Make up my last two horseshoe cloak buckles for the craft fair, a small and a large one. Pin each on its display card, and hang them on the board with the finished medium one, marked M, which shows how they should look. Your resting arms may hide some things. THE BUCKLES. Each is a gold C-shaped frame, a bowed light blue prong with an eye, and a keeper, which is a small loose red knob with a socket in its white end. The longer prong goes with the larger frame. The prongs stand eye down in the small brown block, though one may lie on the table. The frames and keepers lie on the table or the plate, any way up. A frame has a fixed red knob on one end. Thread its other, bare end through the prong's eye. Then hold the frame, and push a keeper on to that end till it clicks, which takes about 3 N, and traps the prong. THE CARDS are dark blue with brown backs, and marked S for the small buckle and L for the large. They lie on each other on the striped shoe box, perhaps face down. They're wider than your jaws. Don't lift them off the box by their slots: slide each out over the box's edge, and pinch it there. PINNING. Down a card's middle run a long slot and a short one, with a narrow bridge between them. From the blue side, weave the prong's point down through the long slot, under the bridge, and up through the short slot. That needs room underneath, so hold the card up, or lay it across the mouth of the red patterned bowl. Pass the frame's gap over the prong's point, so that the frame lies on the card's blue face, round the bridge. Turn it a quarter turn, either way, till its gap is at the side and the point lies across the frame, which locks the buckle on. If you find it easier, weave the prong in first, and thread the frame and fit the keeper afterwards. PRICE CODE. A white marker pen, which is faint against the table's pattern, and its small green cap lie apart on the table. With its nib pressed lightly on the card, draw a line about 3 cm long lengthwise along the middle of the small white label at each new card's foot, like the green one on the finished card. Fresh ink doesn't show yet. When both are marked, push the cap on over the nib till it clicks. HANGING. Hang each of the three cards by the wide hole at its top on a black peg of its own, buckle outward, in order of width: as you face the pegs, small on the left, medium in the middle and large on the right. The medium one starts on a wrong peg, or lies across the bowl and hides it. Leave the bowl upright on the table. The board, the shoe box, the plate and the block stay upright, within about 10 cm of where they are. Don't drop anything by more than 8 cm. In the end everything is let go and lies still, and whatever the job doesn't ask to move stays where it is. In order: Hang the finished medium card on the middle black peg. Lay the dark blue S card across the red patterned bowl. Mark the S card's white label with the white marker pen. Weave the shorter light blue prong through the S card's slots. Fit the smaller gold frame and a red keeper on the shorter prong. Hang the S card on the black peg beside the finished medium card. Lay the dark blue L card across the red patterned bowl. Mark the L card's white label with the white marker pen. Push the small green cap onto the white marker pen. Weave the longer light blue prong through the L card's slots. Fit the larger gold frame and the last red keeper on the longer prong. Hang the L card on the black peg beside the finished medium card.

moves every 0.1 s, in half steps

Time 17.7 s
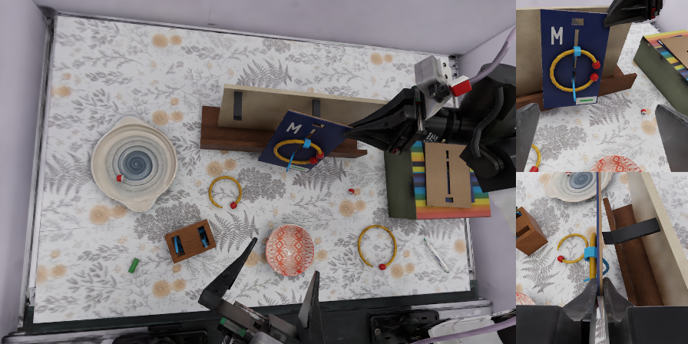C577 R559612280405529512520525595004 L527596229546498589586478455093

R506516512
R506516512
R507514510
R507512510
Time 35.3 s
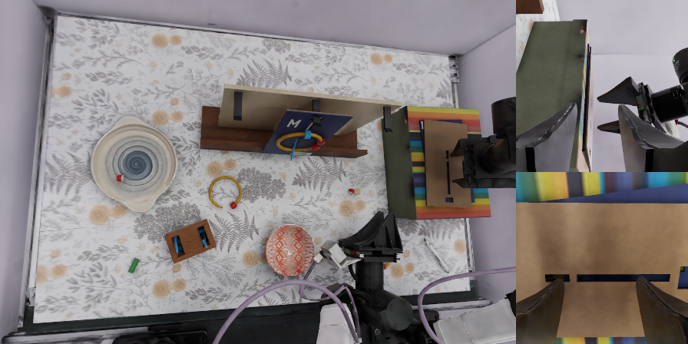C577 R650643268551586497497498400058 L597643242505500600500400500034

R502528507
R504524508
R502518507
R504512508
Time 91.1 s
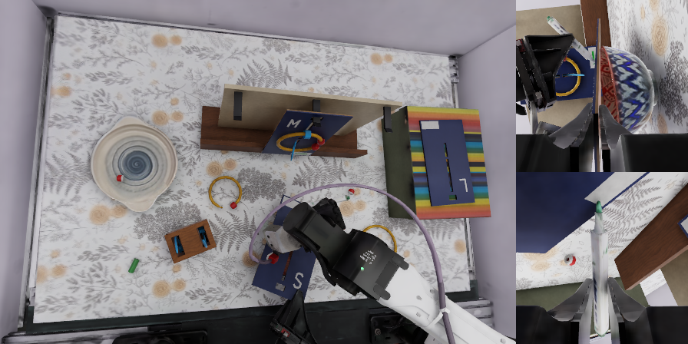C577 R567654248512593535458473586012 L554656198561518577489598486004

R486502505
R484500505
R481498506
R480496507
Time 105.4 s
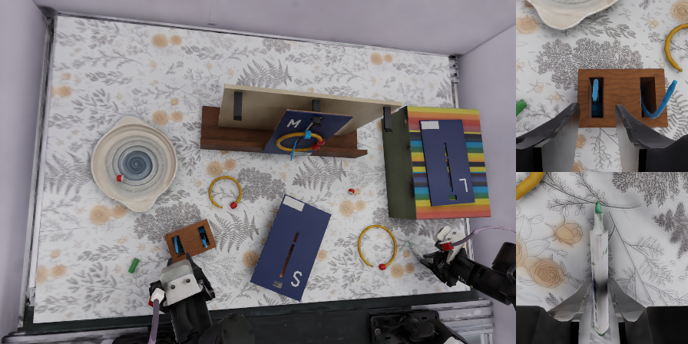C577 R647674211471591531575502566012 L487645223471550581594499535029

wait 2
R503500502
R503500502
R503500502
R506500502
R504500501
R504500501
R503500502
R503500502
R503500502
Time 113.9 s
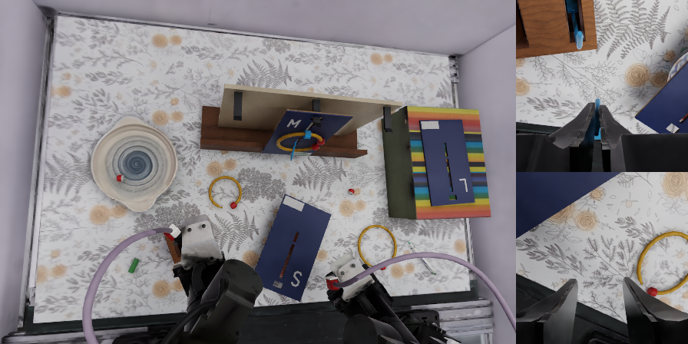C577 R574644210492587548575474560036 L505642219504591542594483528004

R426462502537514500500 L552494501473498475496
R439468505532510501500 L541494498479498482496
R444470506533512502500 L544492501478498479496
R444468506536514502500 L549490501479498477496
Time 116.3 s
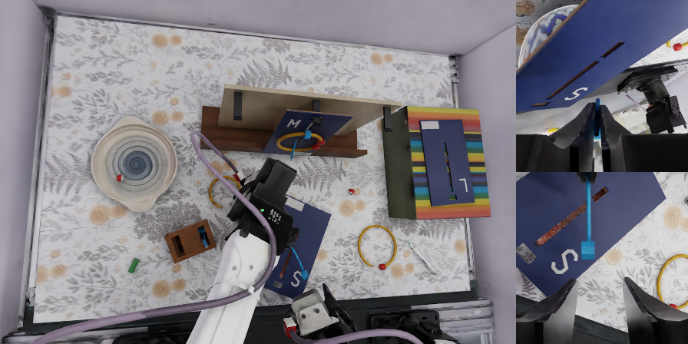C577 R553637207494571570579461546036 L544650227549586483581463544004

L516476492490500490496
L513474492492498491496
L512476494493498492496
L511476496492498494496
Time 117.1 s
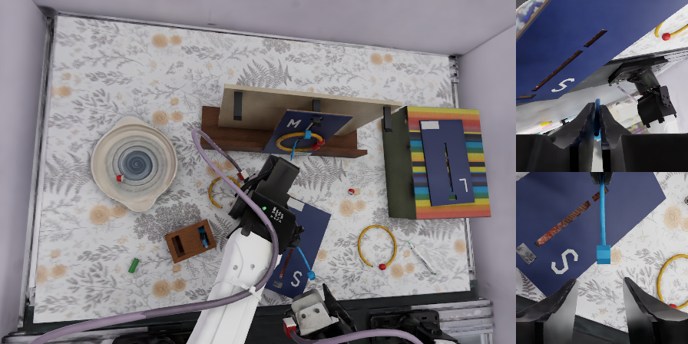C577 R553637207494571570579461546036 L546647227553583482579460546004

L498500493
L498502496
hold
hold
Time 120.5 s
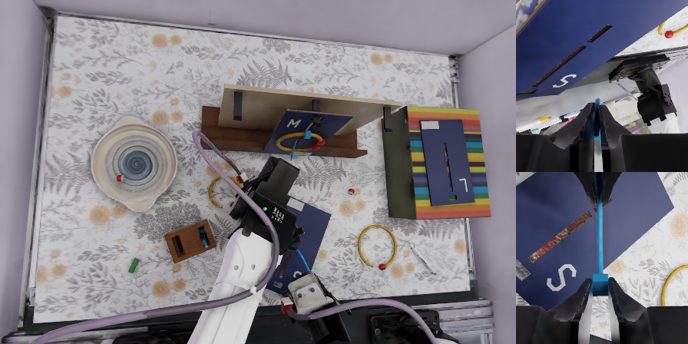C577 R553643211493573568579463548012 L546647226552583480579461547004

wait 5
L500500500500500500520
L500500500500500500520
L500500500500500500518
hold
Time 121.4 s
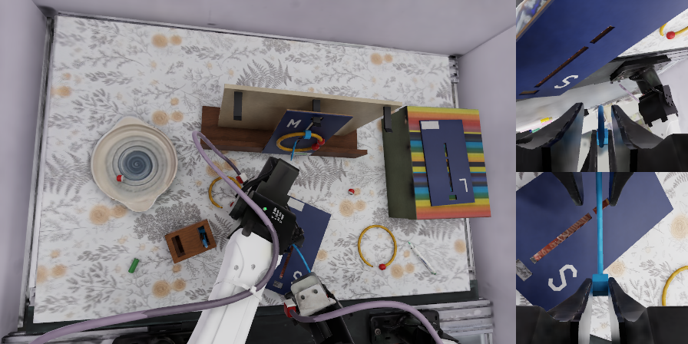C577 R553641211491572568580464548012 L546648226552583480580462547023

R502506501
R502506501
R502506501
R502506501 L484472508
R502506501 L469448515
R500506500 L467442518
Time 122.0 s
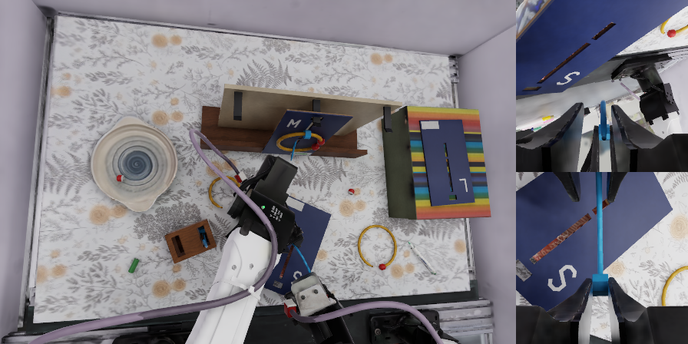C577 R553641211491572569580464548012 L544645227552583480580462546023

R500508500487510500490 L465448517513506492500
R501508498475520504490 L464464505523516489500
R500506497464530508490 L464472498532524487500
R494500491458534516490 L463470500540528483500
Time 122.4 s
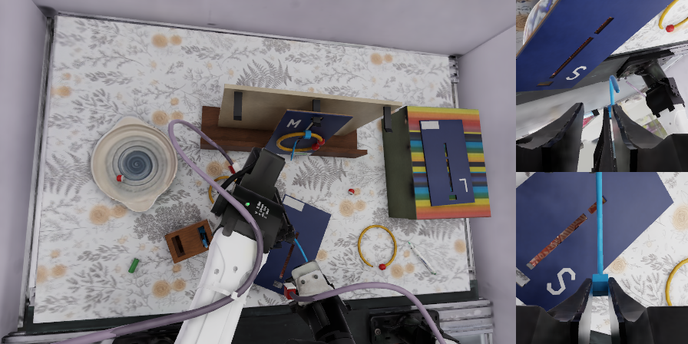C577 R554642213497577564585468542012 L539642229553583484581456538023

R493500482454536518490 L465470504547530480500
R496504475450536517490 L468474509548530479500
R495504474448538516490 L473474513549530477500
R494504471448538516490 L476474515549532477500
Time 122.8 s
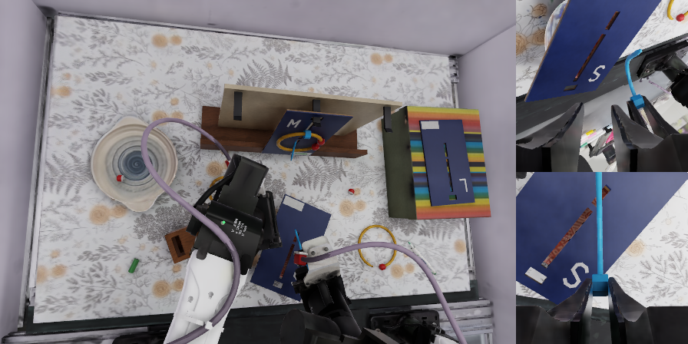C577 R553642214501587549594482530012 L533640229557582493581445518023

R493500470448540516490 L479474515551532475500
R489498467449540515490 L480474513552532476500
R488496466449540515490 L482474511553532475500
R488494466449540515490 L484472511553532475500
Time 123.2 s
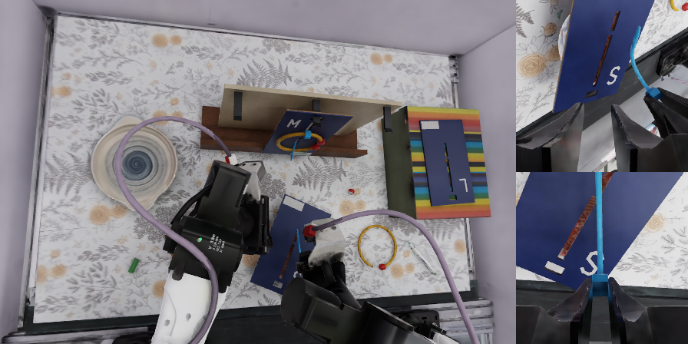C577 R552642213503595532599492514012 L529639230563578501578437494023

R487492463449540515490 L488470513553532475500
R486488465449542515490 L489472514555534476500
R482484464449542515490 L490472513555534476500
R479482465446542515490 L490472513555534476500
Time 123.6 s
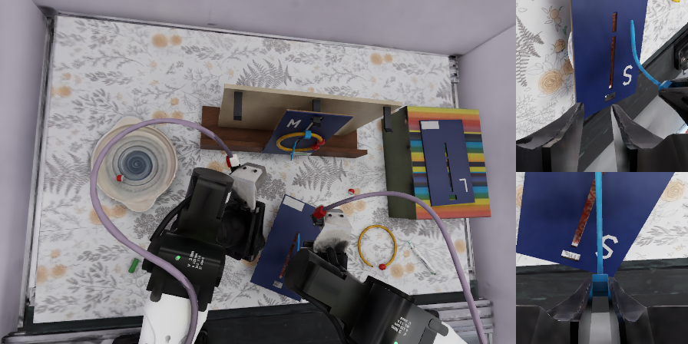C577 R550642212502599514600499495012 L526638231569572508570435470023

R476478465446542515490 L492472511555532476500
R475476464445542514490 L494472511555532476500
R473474463446540512490 L496472509555532476500
R473472463449536512490 L498472509551530478500
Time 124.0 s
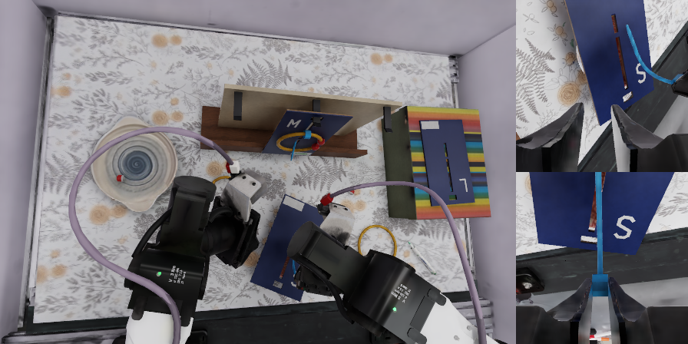C577 R547640212497600496597502476012 L523638232576564513560439448023

R477474463456530509490 L501472508544526481500
R482482464464524508490 L504474508540522483500
R484490468470518507490 L505476506538520483500
R486498472474514508490 L504476505536520482500
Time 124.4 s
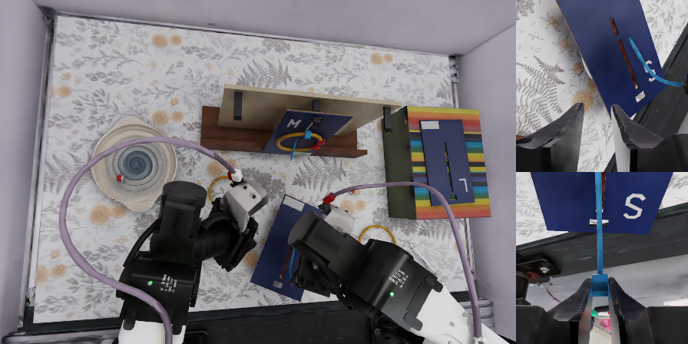C577 R545639210493599485594502466012 L523637232580558515552446434023

R488504476475512507490 L502474507533518482500
R491506478479510505490 L504474508526514485500
R493502480482508504490 L506476505520510487500
R493500480483506502490 L508478503513508490500
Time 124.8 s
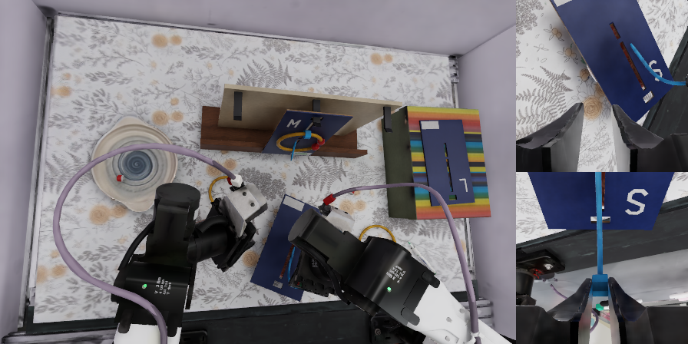C577 R545640210492598483593501463012 L522637233582555516548450428023

R494498481483504502490 L507478500510506490500
R495498479485504504490 L507480500509504492500
R495498479485502504490 L507480500507504490500
R496498482486502502490 L504482501506504492500
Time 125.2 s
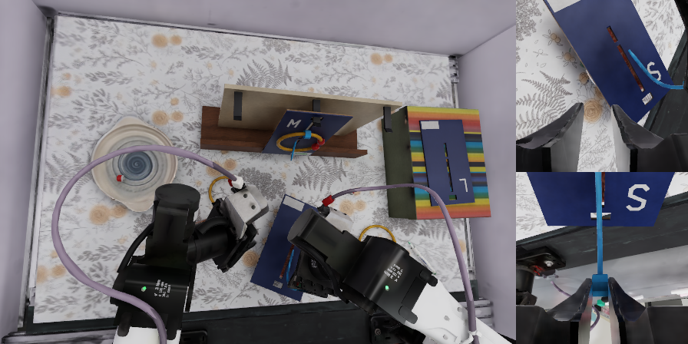C577 R544640208490597480592501462012 L523635233584552517545451425023

R497496488489502502490 L503488500505502494500
R499498492494502501490 L500494500
R501496496
R502496497
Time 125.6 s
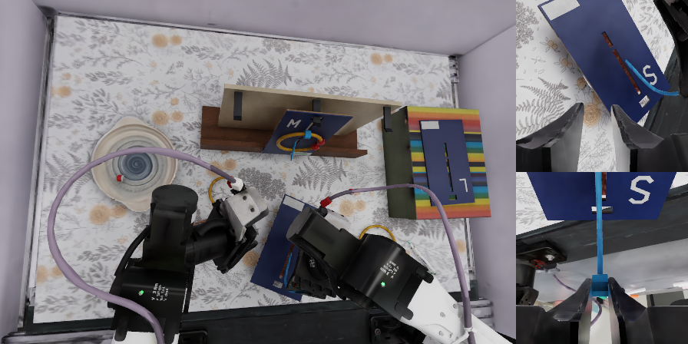C577 R543640207489597476592501461012 L523634233585550517543452424023

R504496498
R503496500
R503496500
R503496500
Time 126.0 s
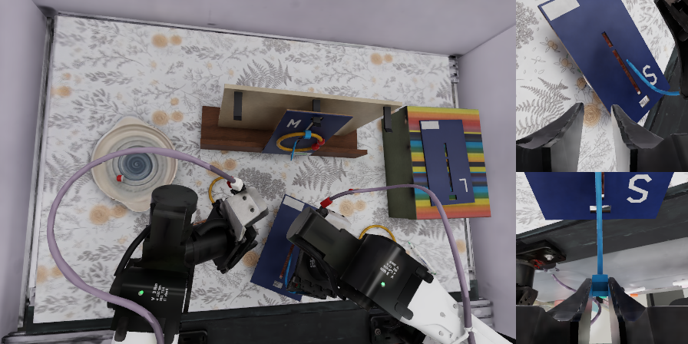C577 R543640207490596476592500461012 L523634233585550517543452424023

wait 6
R500502500504500498490
R499508502507498498490
R499514502508500496490
R498516503511500496490
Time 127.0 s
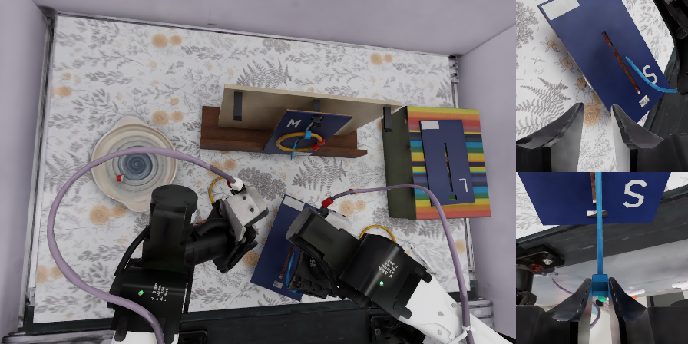C577 R544641207491597477592499460012 L523634233585550517543452424023

R496514505508500499490
R492510504509498502490
R492506501506498502490
R490502500505498504490
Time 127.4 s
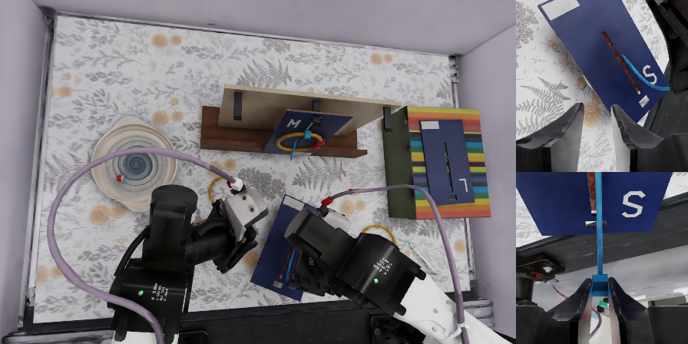C577 R545644208493597478591497459012 L523634233585550517543452424023

R490498500505498504490
R491498498505498504490
R491498498505498504490
R491498498505498504490
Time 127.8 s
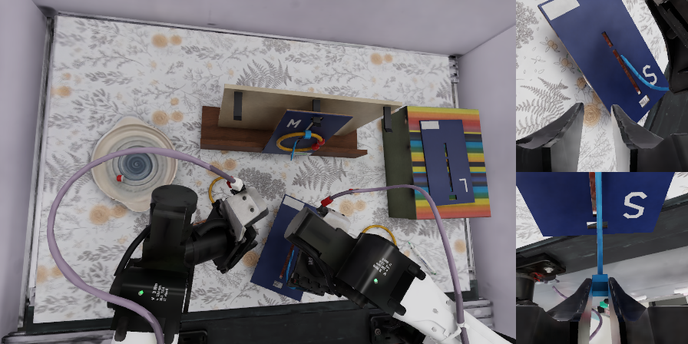C577 R544644208493597478591498459012 L523634233585550517543452424023

R492498497
R494498498
R497498498
hold
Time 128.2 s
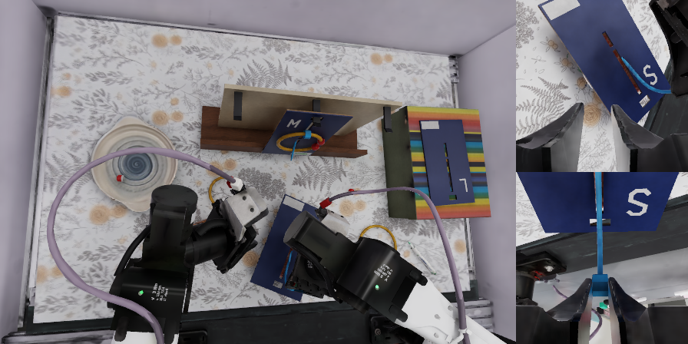C577 R544643208492598480592500460012 L523634233585550517543452424023

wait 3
R502502501
R502504501
R502506501497500500490
R500506503
R500506503
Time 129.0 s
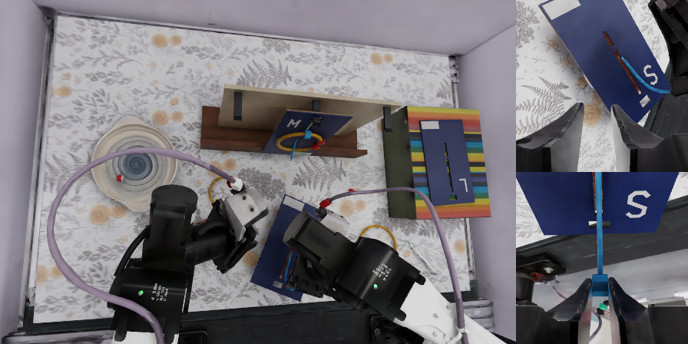C577 R544644208492598480592499460012 L523634233585550517544452424023

R501506506496500502490
R501508506
R501508506
R500510503495500504490
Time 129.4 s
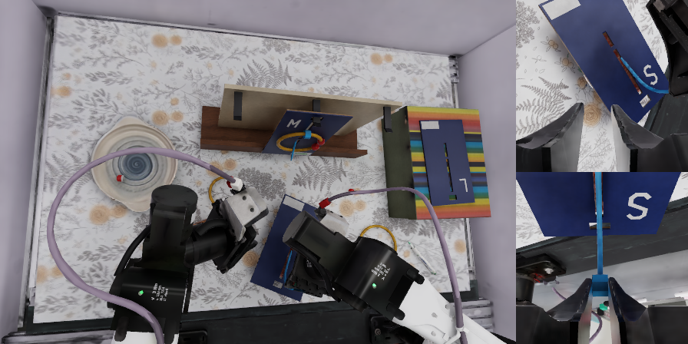C577 R544645208492598480592499460012 L523634233585550517544452424023

R500510500493500502490
R499506502495500504490
R498502503495500504490
R498500503495500504490
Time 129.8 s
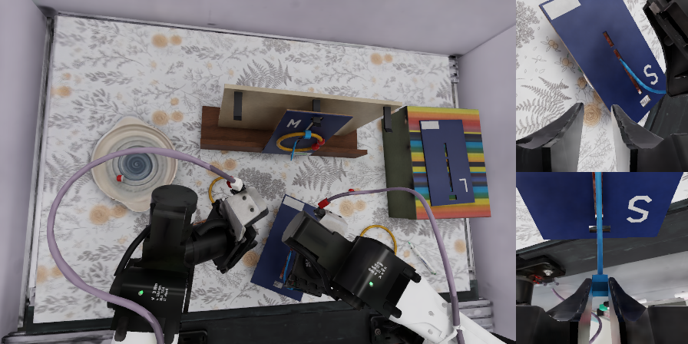C577 R544645207492597479592499460012 L523634233585550517544452424023

R499500502495500504490
hold
R500502503
R500504503
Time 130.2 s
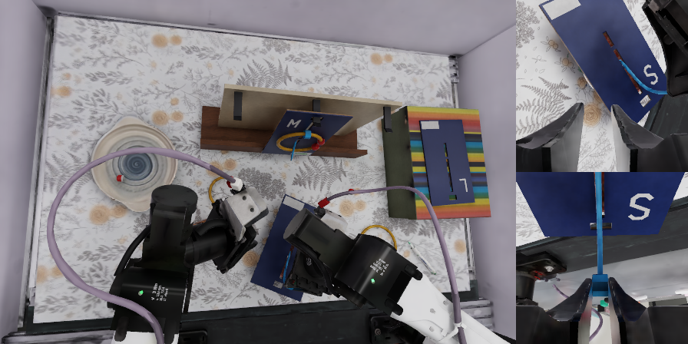C577 R544645208490597478592500460012 L523634233585550517544452424023

R502504501
R500504500
R500504500
R500504500
R502504501
R500504500
R502504501
R502504501
R502504501
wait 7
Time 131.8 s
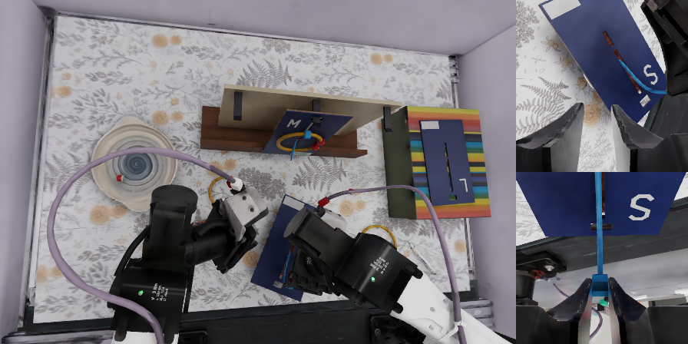C577 R544645208490597477592500460012 L523634233585550517544452424023

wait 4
R500504500
R500508500503498500490
R500512500
R499512502506498499490
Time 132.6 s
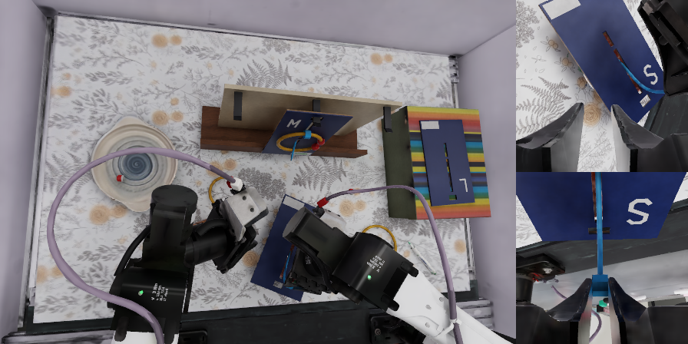C577 R544647208491597477592499460012 L523634233585550517544452424023

R499512504512498497490
R500514507519498494490
R500514510526498492490
R500510510529500491490
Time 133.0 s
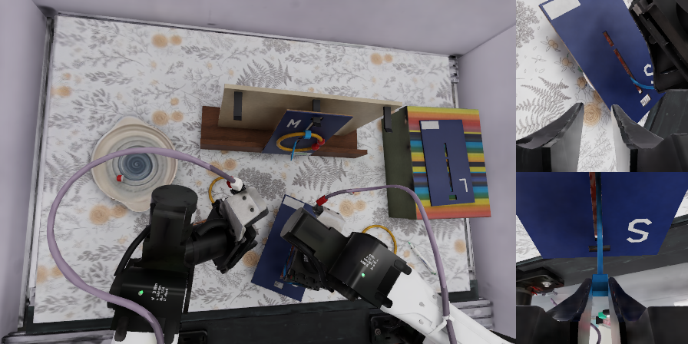C577 R545651209494598482592498460012 L523634233585550517544452424023

R497504508530500493490
R495500506530500493490
R494494508532500494490
R494490508534502495490
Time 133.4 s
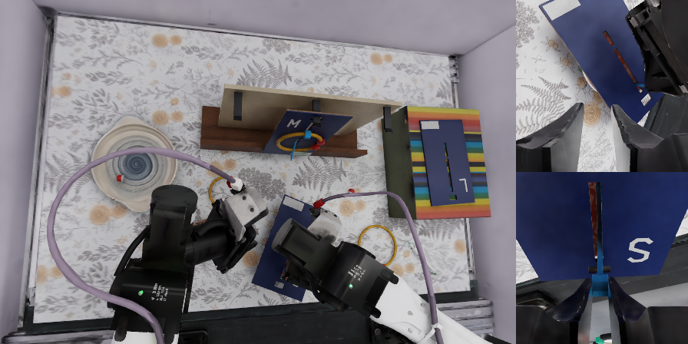C577 R546655210501600491592496462012 L523634233585550517544452424023

R495488506535502496490
R495486506535502496490
R494482508537502497490
R493480510537502497490
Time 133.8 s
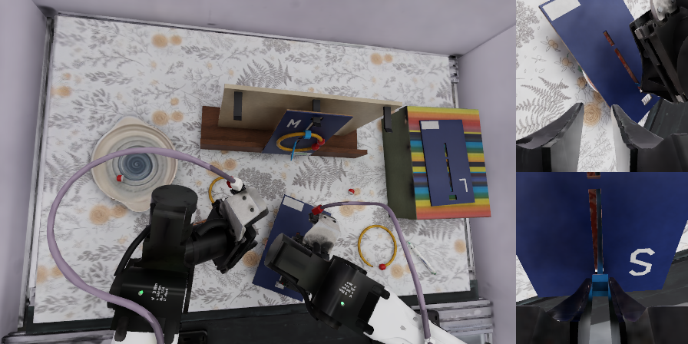C577 R546657209506600502592495462012 L523634233585550517544452424023

R492482507537502497490
R492480507537502497490
R492480507537502497490
R492478507537504497490
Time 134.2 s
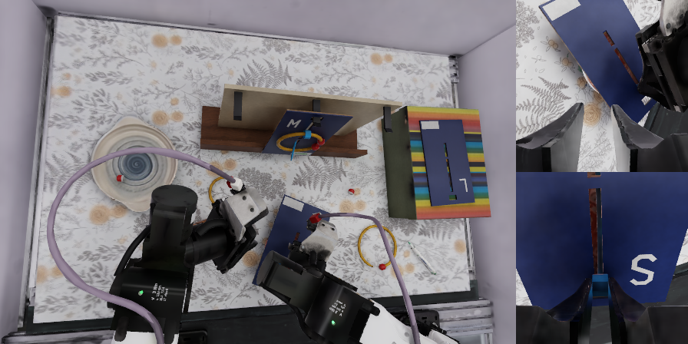C577 R546659209511598514592495462012 L523634233585550517544452424023

R492478507537504497490
R492478507537504497490
R494478508530502500490
R496478509523502502490
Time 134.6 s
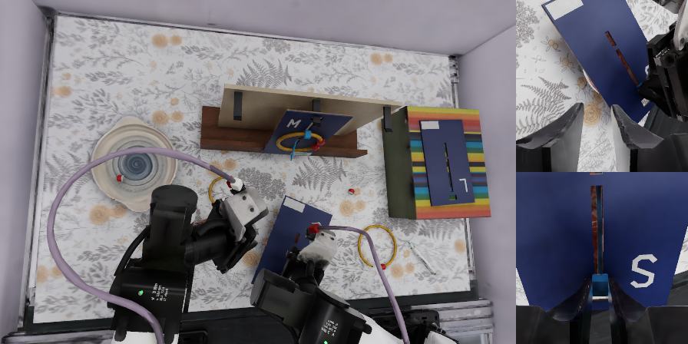C577 R545660208515596524592495462012 L523634233585550517544452424023

R496478512519502504490
R496478512516504505490
R496478512516502505490
R496478509515502504490
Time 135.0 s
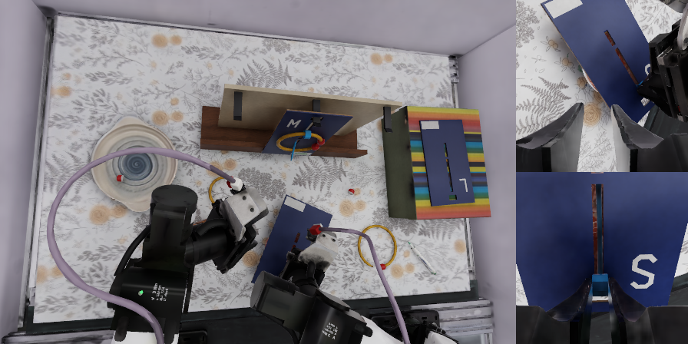C577 R545659209515595526592496461012 L523634233585550517544452424023

R496480509512502504490
R495482504509500504490
R496484499504500505490
R497490498
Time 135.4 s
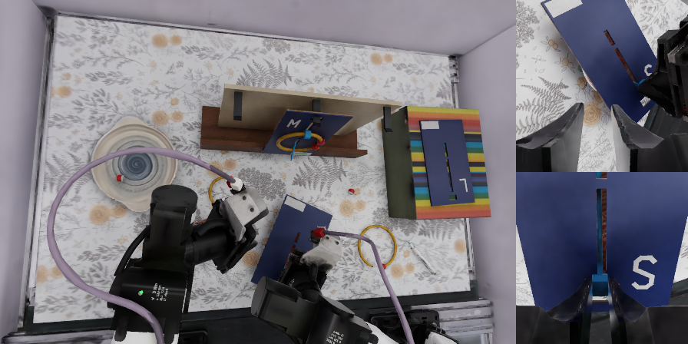C577 R545657210514594532592500460012 L523634233585550517544452424023

R497496498
hold
R500504497
R500504497
R500504497
R500504497
R500504497
R500504497
R500504497
R500504497
R500504497
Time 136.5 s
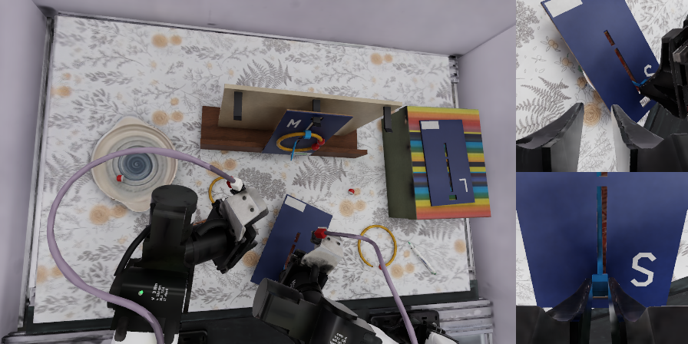C577 R545657210513594532592500460012 L523634233585550517544452424023

hold
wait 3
R502502501501502498490
R504502501501504498490
R504502501
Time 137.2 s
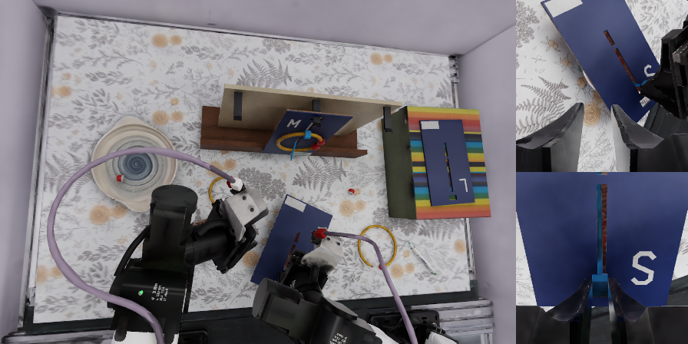C577 R545657210513594531592501460012 L523634233585550517544452424023

R504502501
R504502501
R504502501
R504502501
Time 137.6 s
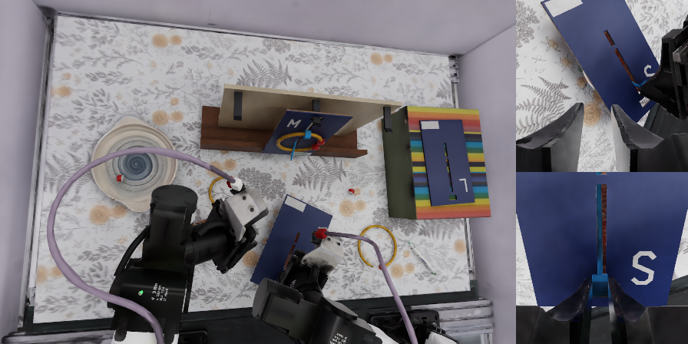C577 R545657210513594531591501459012 L523634233585550517544452424023

hold
hold
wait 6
R502502501500502497490
hold
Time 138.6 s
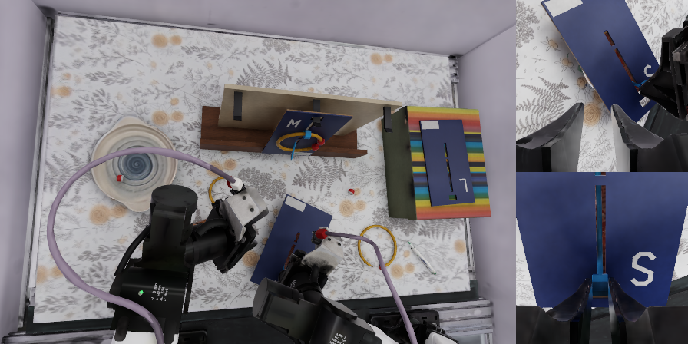C577 R545657210514594531591500459012 L523634233585550517544452424023

hold
hold
R496494502
R496492502
R496492502
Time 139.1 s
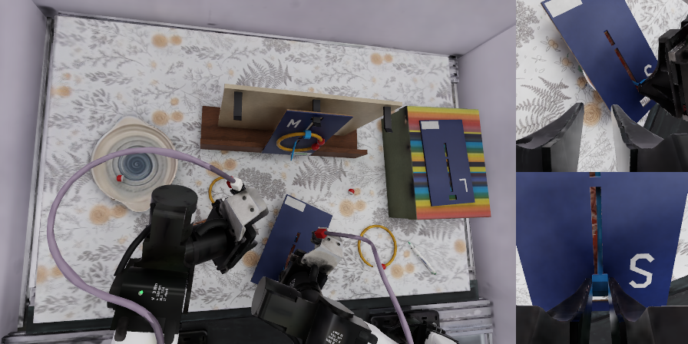C577 R545658209515594531591499458012 L523634233585550517544452424023

R496494502
R493494502
R495494504
R496496502
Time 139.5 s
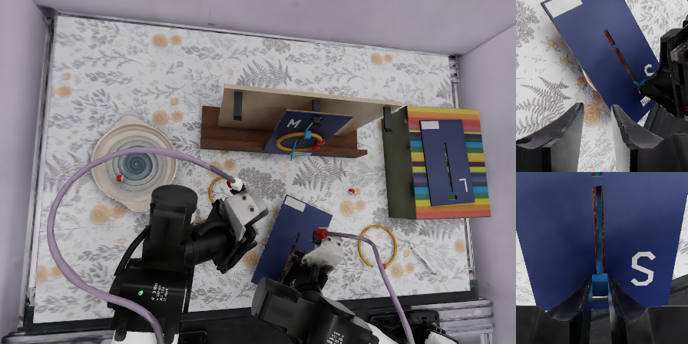C577 R545657210515594531591499458012 L523634233585550517544452424023

hold
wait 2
R500500500503500500490
R500502500506498499490
R500502500507498498490
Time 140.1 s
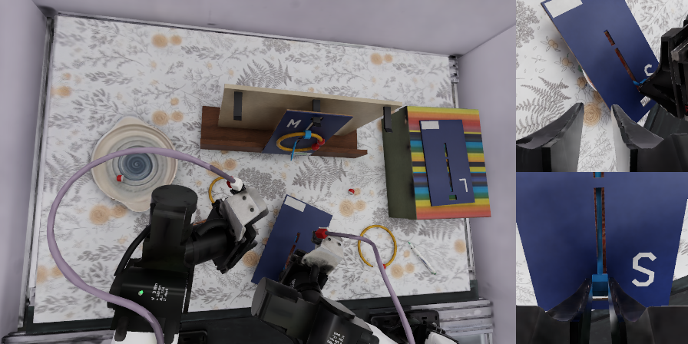C577 R545657210515594532591500458012 L523634233585550517544452424023

R500502497508498496490
R501502496508498496490
R501504498510498497490
R504504498508498496490
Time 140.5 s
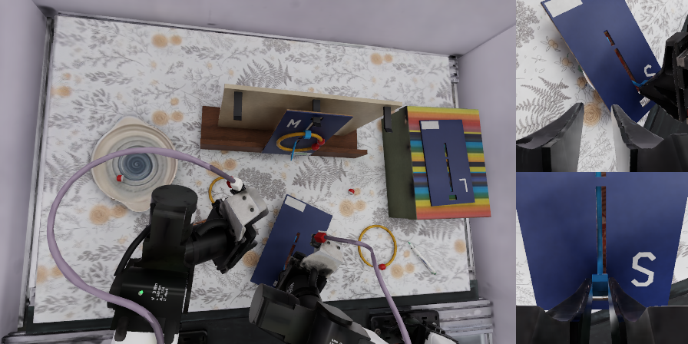C577 R545656210516592535591500459012 L523634233585550517544452424023

R504506498508498496490
R506506499509498494490
R506508499509500494490
R507508500510500493490
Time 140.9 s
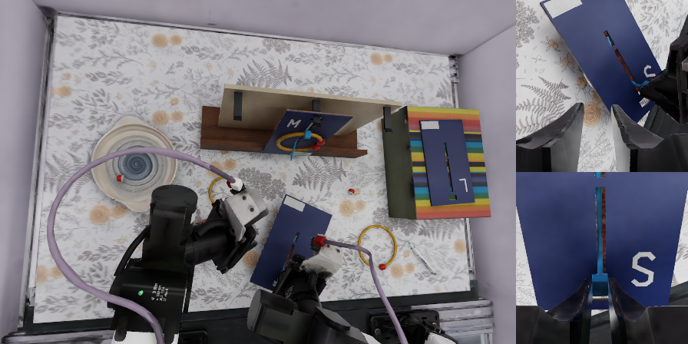C577 R544656210516591539592501460012 L523634233585550517544452424023

R507510500510500493490
R509510502510500493490
R510512500510500493490
R512512501510500493490
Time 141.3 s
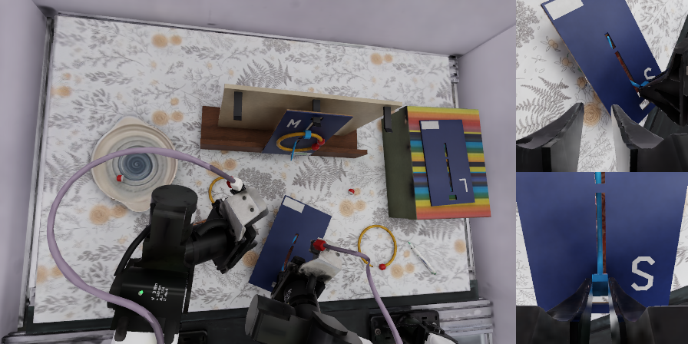C577 R544656210517589543591502460012 L523634233585550517544452424023

R512512501510500490490
R512514501510500490490
R512514501510500490490
R513512500510500490490
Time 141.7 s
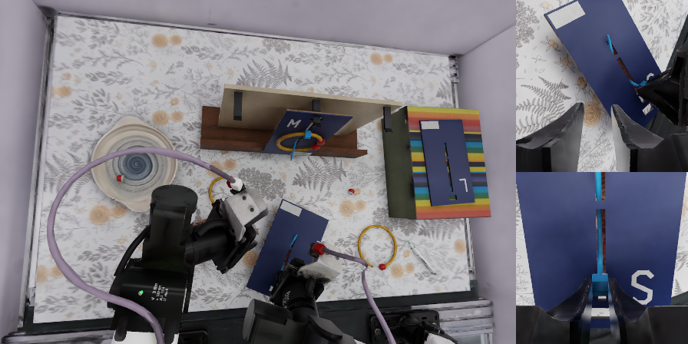C577 R544656210518587546591502460012 L523634233585550517544452424023

R513512500510500490490
R513512500507500490490
R513512500504500491490
R513512500503500492490
